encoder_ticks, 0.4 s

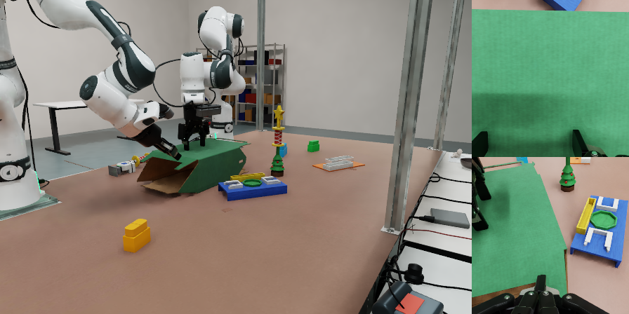R joints 50 -1 -13 -151 106 147 -135, 347 -161 140, 11 75 -65, 97 -22 -9, 0. L joints -41 17 -22 -121 8 136 -69, 263 15 123, 0 0 -100, 1 -100 0, 89. Camera 1120 -907 397, -57 79 -24, 81 58 0
2616,2036,1906,331,3255,3719,512,0,1582,2245,1802,671,2144,3599,1263,89

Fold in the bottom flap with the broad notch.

2616,2036,1906,331,3255,3719,513,0,1573,2251,1796,635,2145,3634,1249,89
